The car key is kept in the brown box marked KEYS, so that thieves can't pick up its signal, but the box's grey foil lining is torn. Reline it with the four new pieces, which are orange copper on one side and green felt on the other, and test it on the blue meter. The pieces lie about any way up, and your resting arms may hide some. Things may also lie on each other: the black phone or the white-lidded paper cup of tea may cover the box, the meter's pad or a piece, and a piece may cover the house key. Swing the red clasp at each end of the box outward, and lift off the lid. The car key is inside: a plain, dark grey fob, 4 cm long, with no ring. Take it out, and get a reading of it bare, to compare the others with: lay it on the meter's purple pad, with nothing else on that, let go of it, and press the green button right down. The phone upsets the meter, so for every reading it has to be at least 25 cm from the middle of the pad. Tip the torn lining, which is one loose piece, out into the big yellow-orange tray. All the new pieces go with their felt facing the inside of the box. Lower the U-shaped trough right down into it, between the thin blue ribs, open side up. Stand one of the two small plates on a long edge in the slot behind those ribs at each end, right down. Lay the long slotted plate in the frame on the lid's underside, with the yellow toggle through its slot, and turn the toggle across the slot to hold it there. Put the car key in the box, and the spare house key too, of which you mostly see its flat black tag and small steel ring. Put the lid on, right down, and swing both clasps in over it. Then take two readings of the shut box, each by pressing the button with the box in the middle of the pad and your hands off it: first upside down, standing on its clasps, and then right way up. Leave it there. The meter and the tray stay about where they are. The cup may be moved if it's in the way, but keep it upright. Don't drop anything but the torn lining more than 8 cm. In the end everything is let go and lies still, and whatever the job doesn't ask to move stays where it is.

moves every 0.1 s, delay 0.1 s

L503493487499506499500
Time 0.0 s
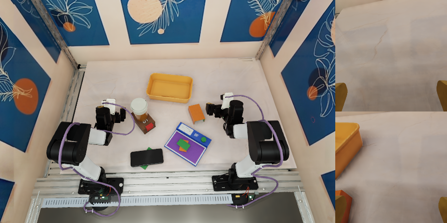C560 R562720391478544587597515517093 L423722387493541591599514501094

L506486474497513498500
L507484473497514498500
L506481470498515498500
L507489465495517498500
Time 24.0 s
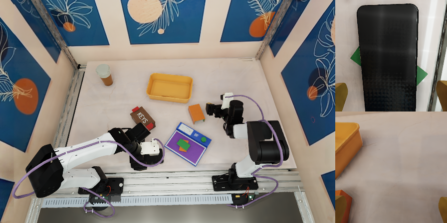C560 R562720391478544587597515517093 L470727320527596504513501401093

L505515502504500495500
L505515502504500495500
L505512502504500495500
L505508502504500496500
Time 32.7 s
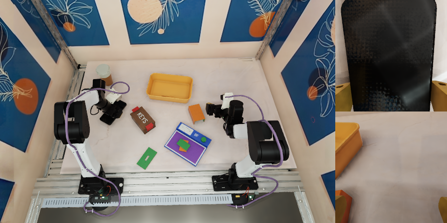C560 R562720391478544587597515517093 L421736387513597523587500450079

L500506500498500500511
L500506498
L500505498
hold
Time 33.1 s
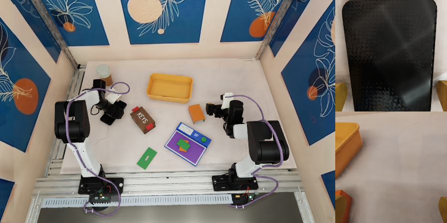C560 R562720391478544587597515517093 L421737388513597522587500450093

hold
hold
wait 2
L500501498
L500501497
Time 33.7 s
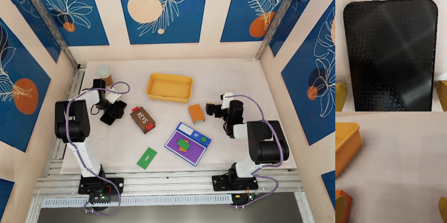C560 R562720391478544587597515517093 L421737388513597522587500450093

L500501497
L500501498
hold
R504505475483511500500 L500486494498500500500
R509510450465522500500 L499472489497500500500
R503497443463525500500 L499463493499500500500
R499486447466524499500 L498455500503500500500
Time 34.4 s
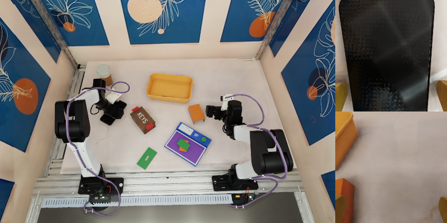C560 R561717383487558580598518503093 L421736386513598518587498450093

R496490449467524499500 L498459503505500500500
R496493447467524498500 L498465502506500500500
R490488446470524500493 L498472500505500500500
R487481447473524502493 L498476499505500500500
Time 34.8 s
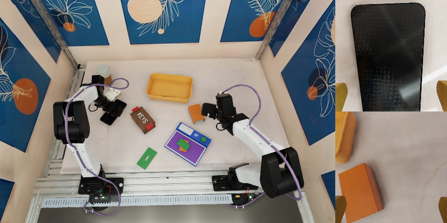C560 R554710374496574567597519486092 L421731387513598518587498450093

R483482448474524503492 L498476501505499500500
R482487449473525503500 L498476502506499500500
R476499453472523503495 L498479502505500500500
R472504457473522504500 L499485503504500500500
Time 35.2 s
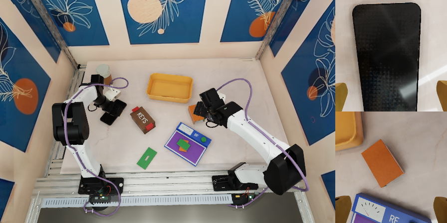C560 R540701362498588548591522464082 L421727386513597520587499450093

R470512460475520504500 L499493502
R467517461475517506500
R469525461475515505500
R472530460474513503500
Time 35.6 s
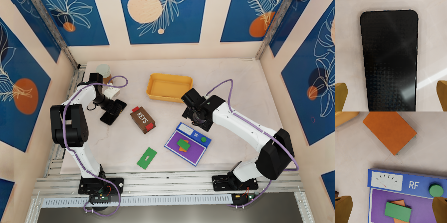C560 R529704355497594533584520450081 L421725387513597522587500450093

R475532461475512502500
R476533462476511502500
R485531467480507498500
R492530471483503494500
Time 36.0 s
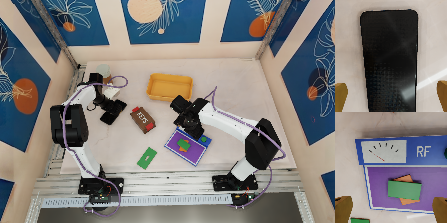C560 R518715345495599511578511438081 L421725387513597522587500450093

R499521479488501494500
R503513485492501495500
R505507489494501497500
R505505489495501497500
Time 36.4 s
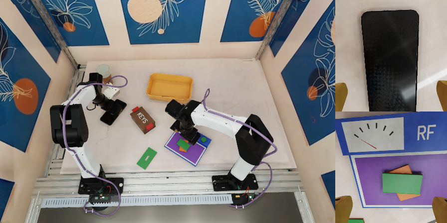C560 R517719342497600505578505438081 L421725387513597522587500451093

R506505489495501496500
R507505489495501496500
R507505490495501496500
R507505490495500496500
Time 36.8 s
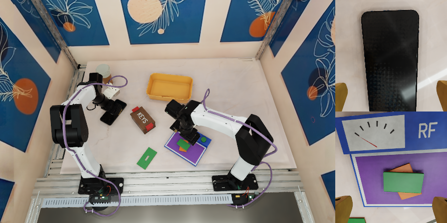C560 R516719342496600504577506437081 L421725387513597522587500451093

R508505491496500496500
R507503493497500496500
R505501496498500497500
R502500498
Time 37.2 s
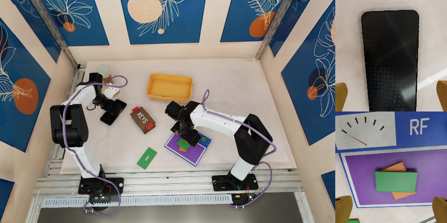C560 R518721340500600501577501437081 L421725387513597522587500451093

hold
hold
R499499502
R499499502
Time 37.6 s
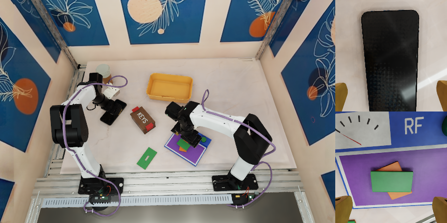C560 R518721339501600500577499437081 L421725387513597522587500451093

R499499502
R499499502
R499499502
R499499502
R499499502
R498506501501500502500
R498512501502500503500
R498517501502499503500
R497516501503499504500
R494513503504499505500
R493511504504499505500
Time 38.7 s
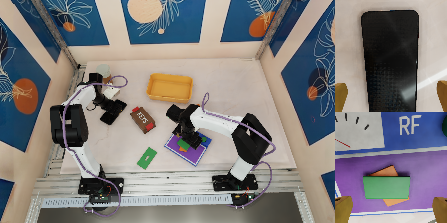C560 R519725338501600499577499437081 L421725387513597522587500451093

R492510504504499505500
R492510504504499505500
R493511503504499505500
R494510503503500504500
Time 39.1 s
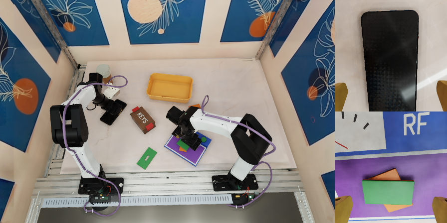C560 R519728338499600501578501437081 L421725387513597522587500451093

R494507503503500504500
R494504504503500504500
R495504503502500503500
R496503502502500503500
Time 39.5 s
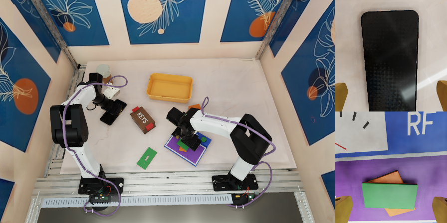C560 R518729338498600502578503437081 L421725387513597522587500451093

R496503502502500503500
R496503502502500503500
R497502502
R497500502
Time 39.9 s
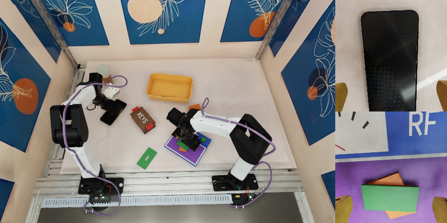C560 R518730339497600503578504437081 L421725387513597522587500451093

R498499501
R499498501
R499498500
R500498500
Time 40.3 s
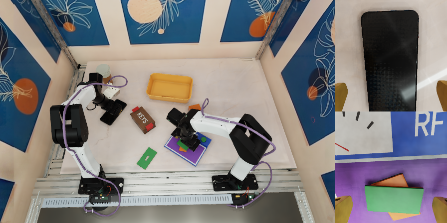C560 R518731339496600504578505437081 L421725387513597522587500451093

R500498500
R500498500
hold
R500498500
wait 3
R500502500498500498500
R500506500496500495500
R499508501497500496500
R498510501497500496500
R500510500497500496500
R501510499497500496500
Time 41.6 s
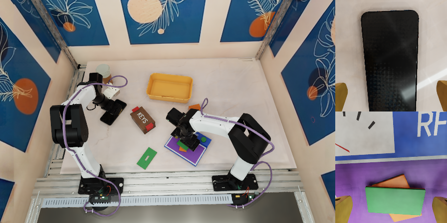C560 R517731339497600503578504437081 L421725387513597522587500451093

R500509499497500497500
R500508499497500497500
R500508500497500497494
R500508500498500497494
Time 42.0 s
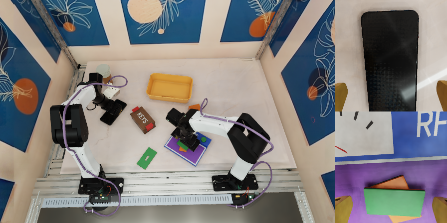C560 R517732339497600503578504437079 L421725387513597522587500451093

R500507500498500497488
R500507500498500497488
R500505500498500498488
R499502501499500499488
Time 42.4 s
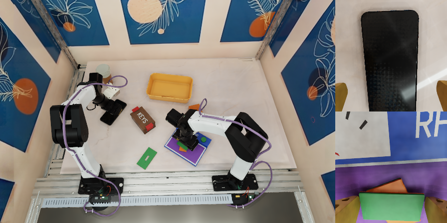C560 R518734339500600500578500437062 L421725387513597522587500451093

R498499501500500500488
R499499501500500500488
R500499500500500500494
R501500499500500499494
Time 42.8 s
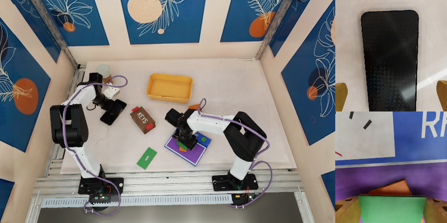C560 R517734339499600501578501437060 L421725387513597522587500451093

R501487498499500499494
R500473498499500499504
R483475482
R469482465500500500500
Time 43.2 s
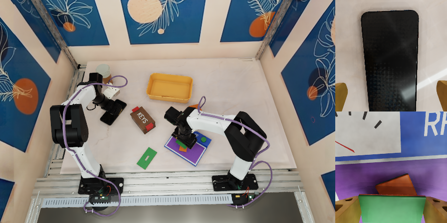C560 R515730340499600501578501437060 L421725387513597522587500451093

R459494448499494499500
R457502445499489498500
R469512460499491497500
R481519474499494497500
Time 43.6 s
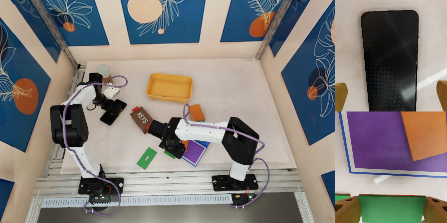C560 R499728322498600501587502450060 L421725387513597522587500451093

R494515490
R496508499
R496502503501502502500
R497501503
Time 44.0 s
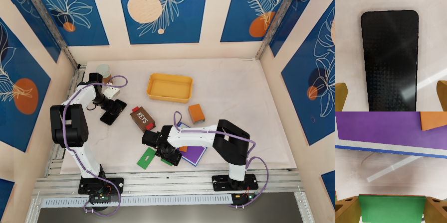C560 R498732319502600499587498451060 L421725387513597522587500451093

R497501503
R497501503
R498501503
R499501502
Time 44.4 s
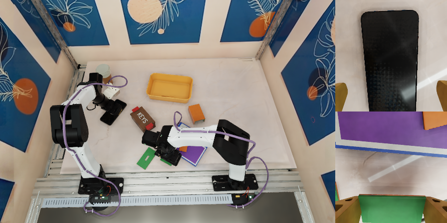C560 R497732319500600500587499451060 L421725387513597522587500451093

hold
hold
R502501500
R502501500
